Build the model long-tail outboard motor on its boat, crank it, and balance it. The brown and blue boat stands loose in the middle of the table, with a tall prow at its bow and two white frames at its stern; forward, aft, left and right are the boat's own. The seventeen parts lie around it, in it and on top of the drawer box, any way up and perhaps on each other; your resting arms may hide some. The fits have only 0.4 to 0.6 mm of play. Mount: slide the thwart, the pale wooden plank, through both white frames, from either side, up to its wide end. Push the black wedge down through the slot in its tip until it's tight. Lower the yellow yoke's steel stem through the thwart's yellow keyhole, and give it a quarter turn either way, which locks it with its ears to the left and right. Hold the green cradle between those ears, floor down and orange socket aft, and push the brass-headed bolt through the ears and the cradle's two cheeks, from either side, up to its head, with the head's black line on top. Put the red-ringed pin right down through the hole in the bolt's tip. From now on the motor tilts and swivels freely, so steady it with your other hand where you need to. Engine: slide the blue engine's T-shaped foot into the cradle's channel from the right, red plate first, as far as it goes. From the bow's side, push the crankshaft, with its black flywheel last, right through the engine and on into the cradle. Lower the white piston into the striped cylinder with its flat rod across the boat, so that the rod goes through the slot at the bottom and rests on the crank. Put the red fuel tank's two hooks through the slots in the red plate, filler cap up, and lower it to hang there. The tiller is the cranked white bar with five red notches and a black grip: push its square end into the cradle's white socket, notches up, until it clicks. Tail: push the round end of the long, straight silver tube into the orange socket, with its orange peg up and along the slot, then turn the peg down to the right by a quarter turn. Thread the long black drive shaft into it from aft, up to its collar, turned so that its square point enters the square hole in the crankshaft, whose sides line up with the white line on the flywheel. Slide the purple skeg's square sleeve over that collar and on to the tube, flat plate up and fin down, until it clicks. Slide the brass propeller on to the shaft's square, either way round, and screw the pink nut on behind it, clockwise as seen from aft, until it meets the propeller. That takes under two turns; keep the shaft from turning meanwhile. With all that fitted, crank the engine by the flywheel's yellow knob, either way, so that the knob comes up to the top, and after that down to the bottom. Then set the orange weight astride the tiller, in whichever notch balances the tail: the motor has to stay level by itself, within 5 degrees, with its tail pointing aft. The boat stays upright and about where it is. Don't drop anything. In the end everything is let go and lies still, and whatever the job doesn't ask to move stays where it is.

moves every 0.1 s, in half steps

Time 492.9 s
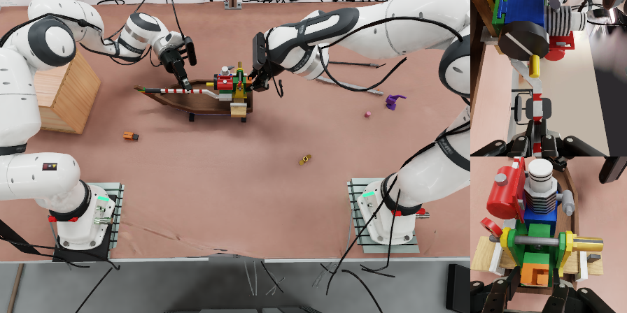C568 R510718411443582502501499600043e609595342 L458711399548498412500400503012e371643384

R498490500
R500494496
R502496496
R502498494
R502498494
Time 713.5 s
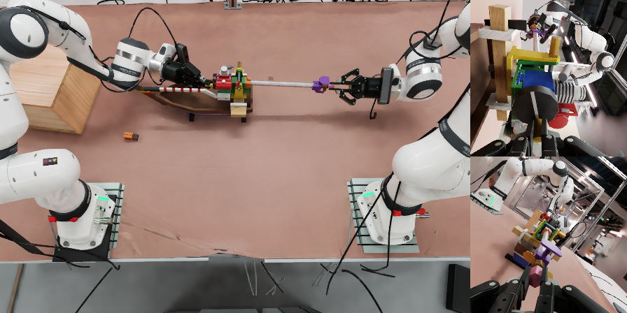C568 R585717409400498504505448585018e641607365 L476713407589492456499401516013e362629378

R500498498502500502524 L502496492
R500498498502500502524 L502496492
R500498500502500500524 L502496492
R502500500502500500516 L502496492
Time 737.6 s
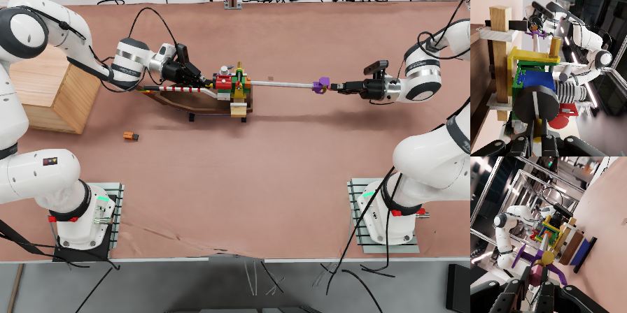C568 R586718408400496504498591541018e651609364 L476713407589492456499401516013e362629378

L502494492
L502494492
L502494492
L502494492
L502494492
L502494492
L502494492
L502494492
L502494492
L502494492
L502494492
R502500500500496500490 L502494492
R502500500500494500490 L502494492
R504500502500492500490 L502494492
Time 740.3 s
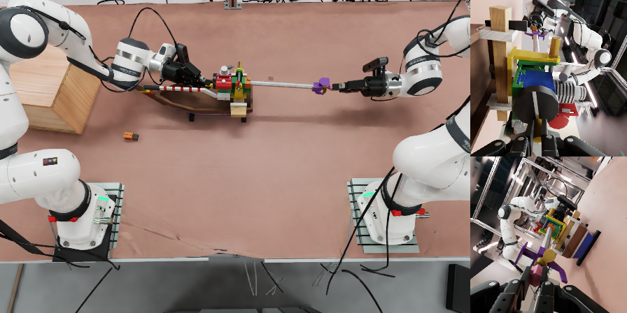C568 R587717408400496495494591541018e652610366 L476713407589492456499401516013e362629378

L500496492
L502496492
L502496492
L502496492
L502496492
R504500500 L502496492
R504500500 L502496492
R506500500 L502496492
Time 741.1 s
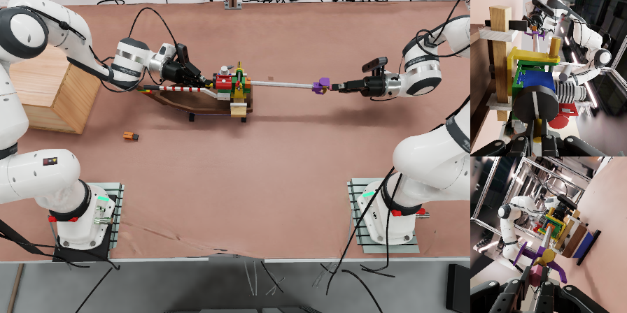C568 R587718408400496495494591541018e652610366 L476713407589492456499401516013e362629378

R506500500 L502496492
R504498500 L502496492
L502496492
L502496492
L502496492
L502496492
L502496492
L502496492
L502496492
L502496492
L502496492
L502496492
L502496492
L502496492
R498498498 L502496492
R498498498 L502496492
R496498498 L502496492
R494498498 L502496492
R492498498 L502496492
R490498498 L502496492
R488498498 L502496492
R486498498 L502496492
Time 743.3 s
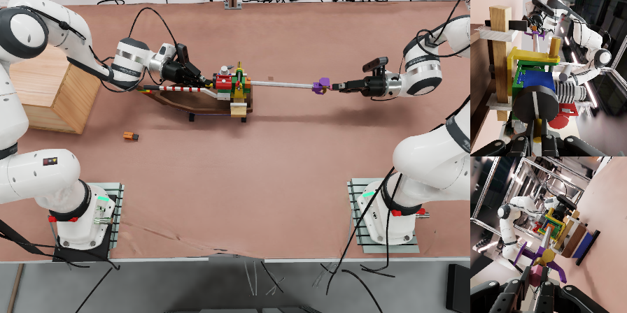C568 R587718408400496495495591541018e652610366 L476713407589492456499401516013e362629378

R486498498 L502496492
R486498498 L502496492
R488500498 L502496492
R488500500 L502496492
R486500500 L502496492
R486500500 L502496492
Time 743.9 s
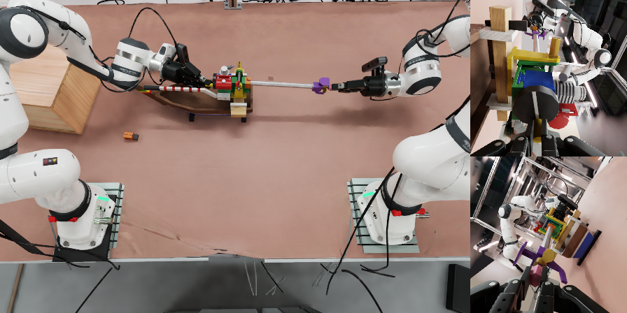C568 R586717408400496495494591541018e651610366 L476713407589492456499401516013e362629378

R488500500 L502496492
R490500500 L502496492
R492502500 L502496492
R492502500 L502496492
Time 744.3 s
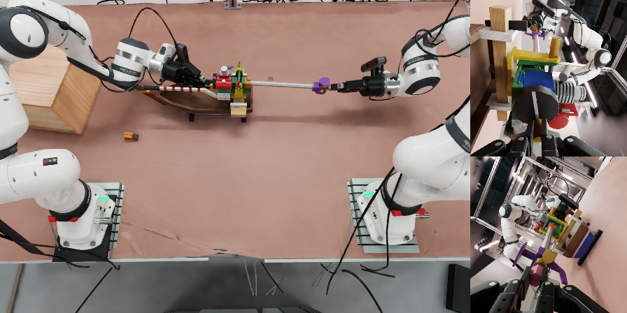C568 R586717407400496494494591541018e651610366 L476713407589492456499401516013e362629378

R492502502 L502496492
R494500502 L502496492
R496500504 L502496492
L502496492
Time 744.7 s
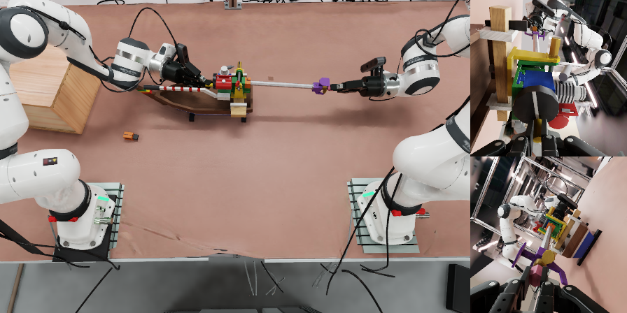C568 R585717407400497495495591541018e651610366 L476713407589492456499401516013e362629378

L502496492
L502496492
L502496492
L502496492
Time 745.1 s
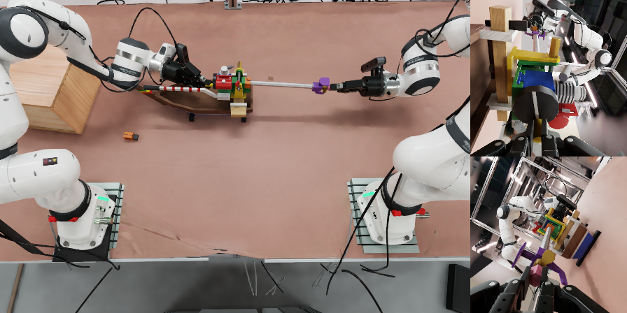C568 R585717408400497495495591541018e651610365 L476713407589492456499401516013e362629378

L502496492
L502496492
L502496492
R496500500 L502496492
R494500500 L502496492
R494500500 L502496492
R494500500 L502496492
R494500498 L502496492
R494500498 L502496492
R494500498 L502496492
R494500498 L502496492
R494500498 L502496492
R494500498 L502496492
R494500498 L502496492
R494500498 L502496492
R494500498 L502496492
R494500498 L502496492
R494500498 L502496492
R494500498 L502496492
R494498500484498501490 L502496492
R496496500470496501490 L502496492
R496492500458496501490 L502498492498504496490
R496490500450496500490 L502498492498504494490
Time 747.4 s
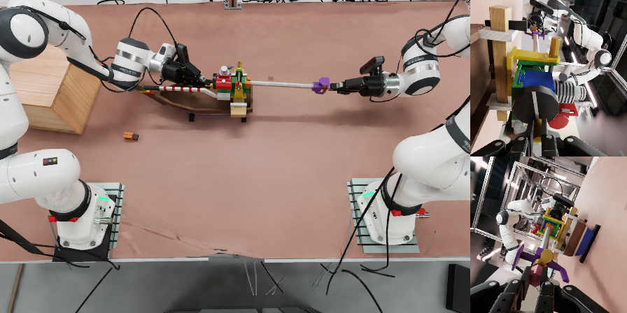C568 R585717408400497496496596527018e651610365 L476713407589491456499401517013e362629378

R496488502444496502490 L502500492498504494490
R496484502438496502490 L502502492498504492490
R498484500436498502490 L504502492498504492490
R498484500438498502490 L504504492500504492490
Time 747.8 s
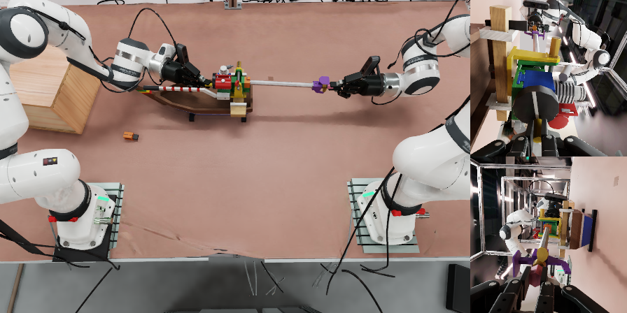C568 R585716408400496496496600495018e650609365 L475713407589490456498401517013e362629378

R500500500500500500490 L500500500500500500490
R500500500500500500490
L500498500
L500496500
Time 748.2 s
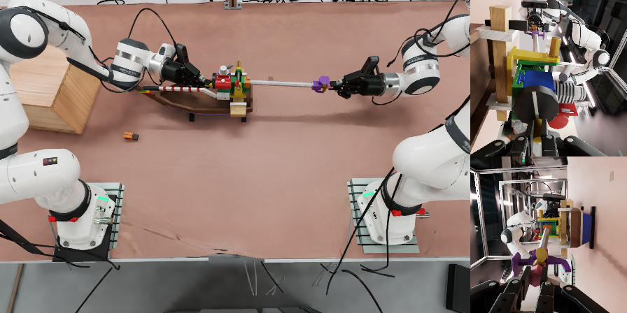C568 R585716408400496496496600491018e650609365 L475713407589490456497401517013e362629378

L498494500
L498492500
L498490500
L496488500
L496488500
L496486500
L494484500
L494482500
L494480500
L492470500
L492470500500500500514
L492470500500500500506
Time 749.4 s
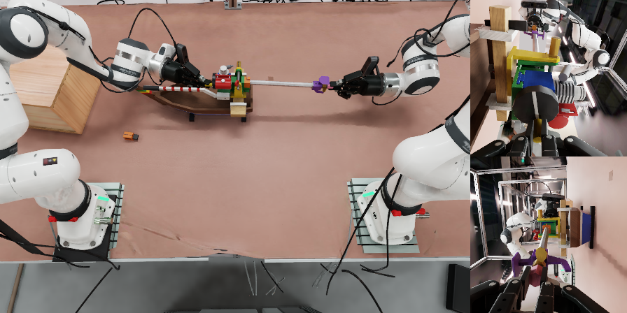C568 R585716408400496496497599490018e650609365 L475713407589490456497401517013e362629378

L492470500500500500506
L492474496
L490478494
L490478494
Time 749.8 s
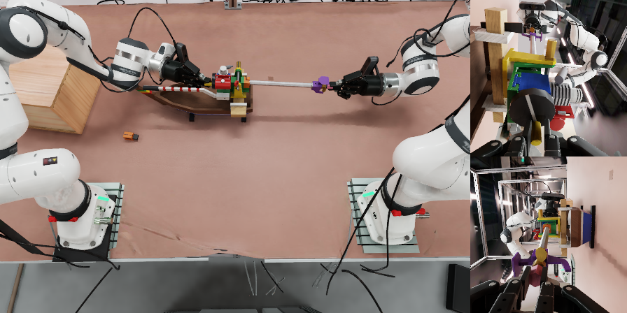C568 R584716408400496496497599490018e650609366 L475712408590489457496402517018e362629378

L490478494
L490480492
L490480494
L490482494
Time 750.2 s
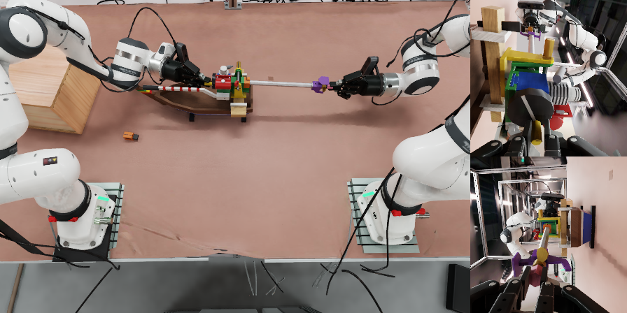C568 R584716408400496496497599490018e650609365 L476711408589489457496402517019e362629378

L490484494
L490486494506506508500
L492488494514510510500
L492490494520516511500
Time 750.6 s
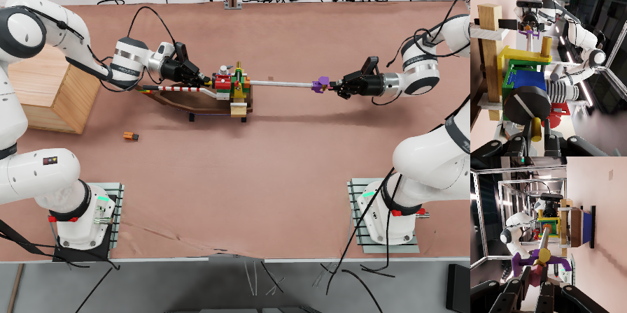C568 R584716408400496496497599490018e650609365 L475710407589489456496401516019e361628377

L492492494524520509500
L496494498524524507500
L498496502522528505500
L500498504518528503500
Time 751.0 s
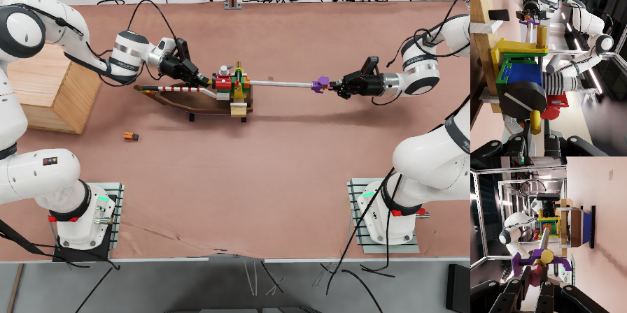C568 R584716408400496496497599490018e650609365 L474709406585494448498400509019e362627377

L502502508514526502500
L502506510508520502500
L504506510504514502500
L504506510504510502500
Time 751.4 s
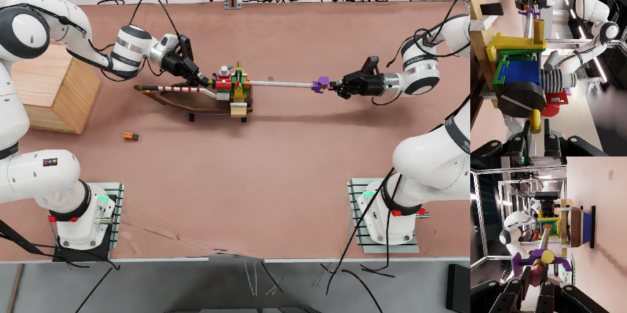C568 R584716408400496496497599490018e650609365 L474708405581497442499400505019e364628377

L504506510504508502500
L504506510504506502500
L504506512504506502500
L504506510
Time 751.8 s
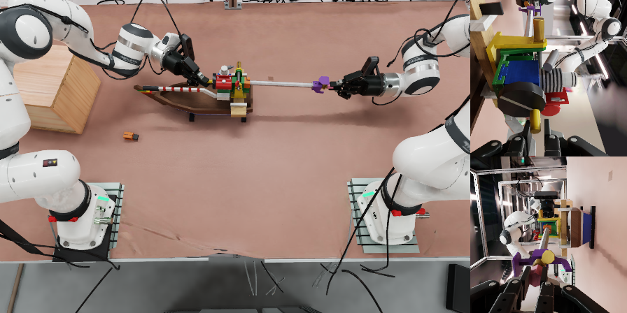C568 R585716408400496496497599490018e650609365 L474709405579497439500400504019e365629378

L502504508
L502504506
L500504504
R496500498
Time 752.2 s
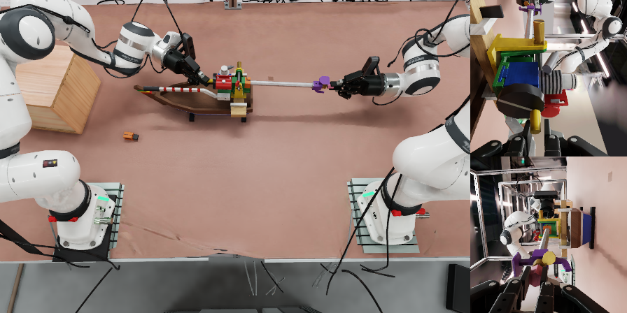C568 R585716409400496497497599490018e650609365 L474709406579498438500400504019e366630379

R496500498
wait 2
R496496498 L502504502500498500505
R496494498 L502506504500498500505
R498492498 L504508506500498498505
R498490500 L506510508
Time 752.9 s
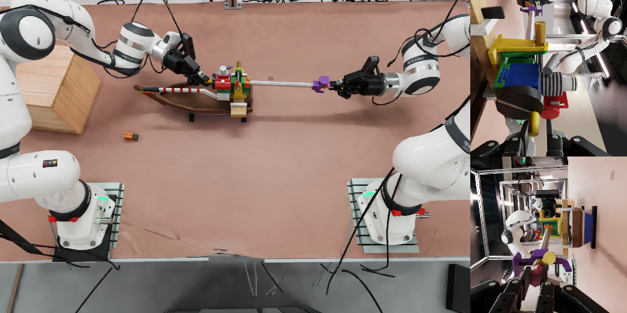C568 R585716408400495496496599490018e650609365 L474709407579498438500400504024e366630379

R500488500500498498490 L508512508
R500486500 L510514508
R500486500 L510514506
R500486498 L508512506500498498500
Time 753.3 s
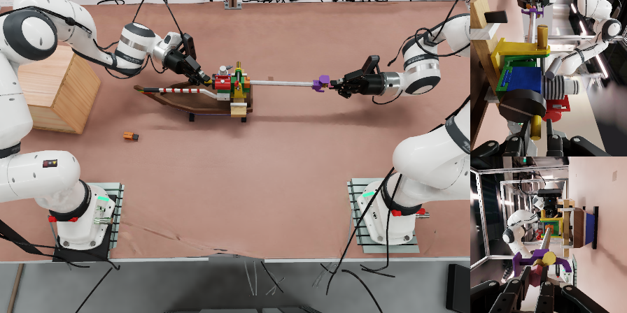C568 R585715409400495496496599491018e650609365 L475710408579497439499400504024e366632380

R500490498 L506510504
R500492498 L504508504
R498494496 L502506502
R498494496 L502506502
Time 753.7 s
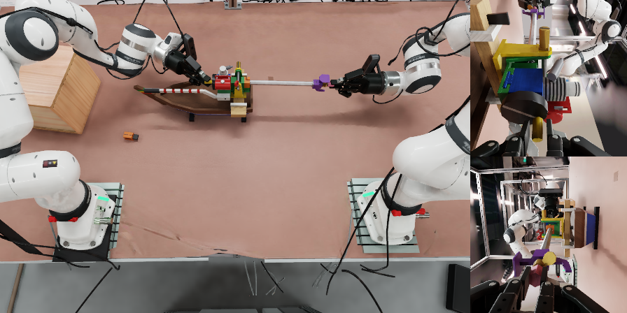C568 R585714409400495496496599491018e650608365 L475711408579496439499400505024e366633380

R498496496 L502504500
R498496496 L502504500
R498500494 L502504500
R498502494
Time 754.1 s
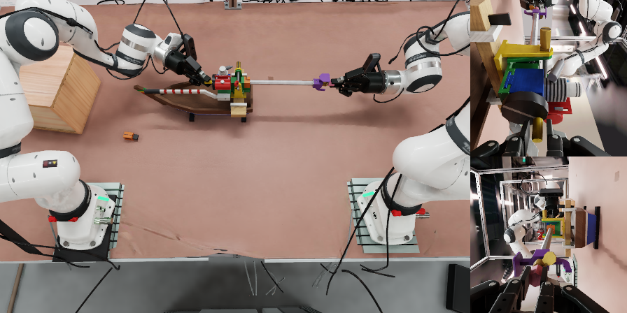C568 R585713409400496496496599490018e649608364 L475711408579496439499400504024e366633380

R498504494
R498506496
R500506498
R500506498
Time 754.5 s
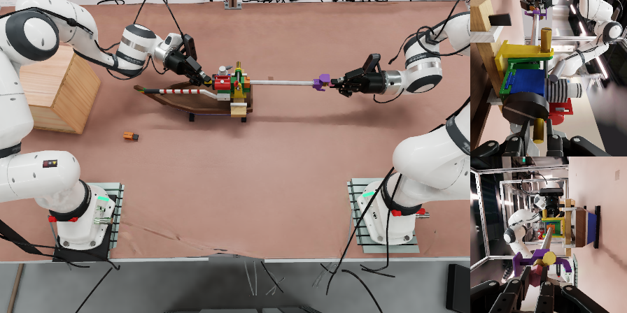C568 R585713409400496496496599490018e649607364 L475711408579497439499400504024e366633380

R500506498
R500504498 L500500500500500500476
L500500500500500500476
L500500500500500500478
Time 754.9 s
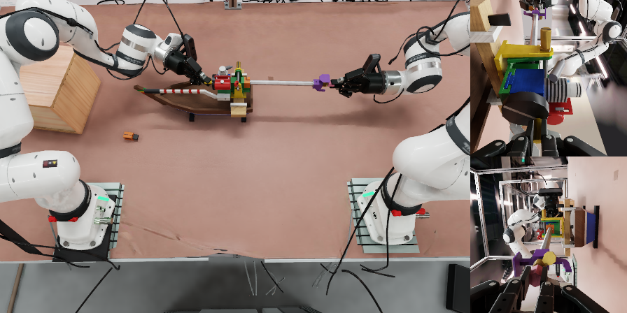C568 R585713408400496496497599490018e649607364 L475711408579497439499400504012e366633380

L500500500500498500488
L500500500500498500488
L500500500500498500488
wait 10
R496502502474498501490
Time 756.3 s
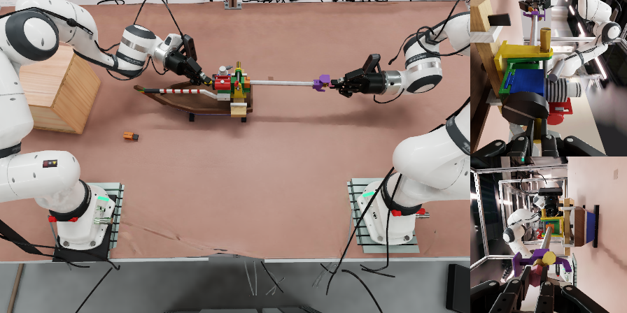C568 R585713408400496495497599490018e649607364 L475711408580496440498400504012e366633380

R494500502448498500490
R494500502426500501490
R494502502416500503490
R492502502412502505490
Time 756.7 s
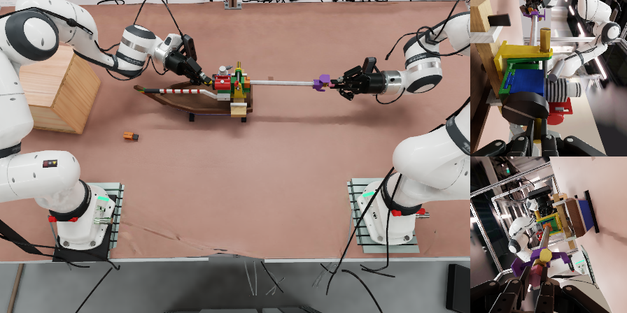C568 R585713408400496495499590456018e649607364 L475711408580496440498400504012e366633380

R492502502410504507490
R492502502408506507490
R492502504408508509490
R492502506408510509490
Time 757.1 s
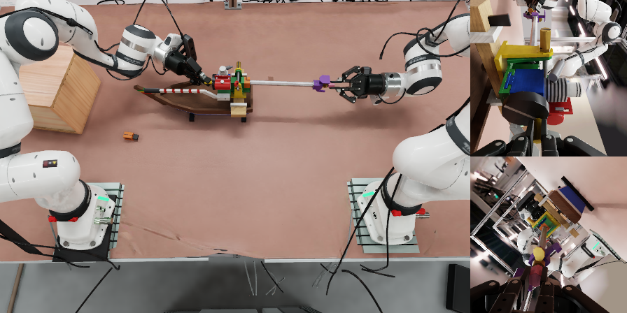C568 R585714407400496497500561421018e649607364 L475711408580496440498400504012e366633380

R492502508408510509490
R492500508408510509490
R492500508408510509490
R492498506408510509490
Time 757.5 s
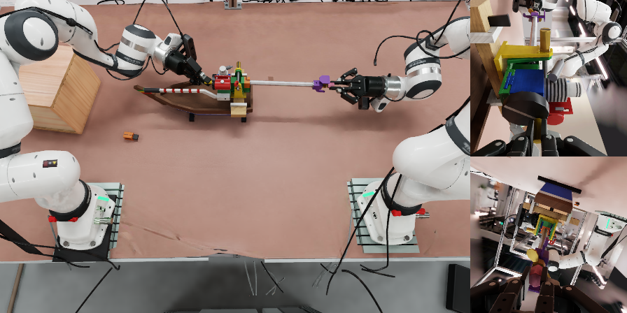C568 R584714408400495501498519402018e649607364 L475711408580497440498400503012e366633380

R492498506408508507490
R492496506408508507490
R492496506408508505490
R492494506408508503490
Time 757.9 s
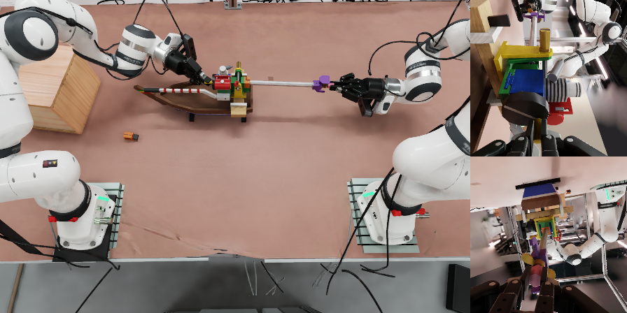C568 R584715407400494505497472404018e649607363 L475711408580497440498400503012e366633380

R490496506408508503490
R492494506436508500490
R492494506462508501490
R492496506482508499490
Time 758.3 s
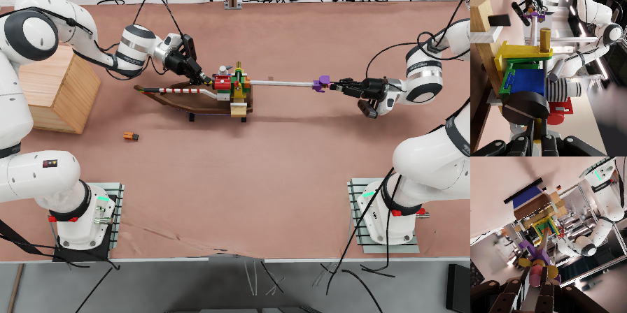C568 R584714407400496506497445416018e648605362 L475711408580497440499400503012e366633380

R492496506490508502490
R492496506494508502490
R492496508494508502490
R492496508496508502490
R492496508496508502490
R492496508496508502490
R492494508496508502490
R492494508496508502490
R492494508496506502490
R492494508496506502490
R492494508466506501490
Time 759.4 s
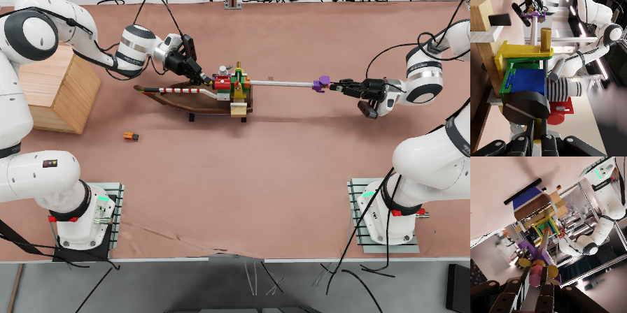C568 R584715407400496507496442419018e648605361 L475711408580497440499400504012e366633380

R492494508438508502490
R492494508416508501490
R492492508408508501490
R492492506404508501490
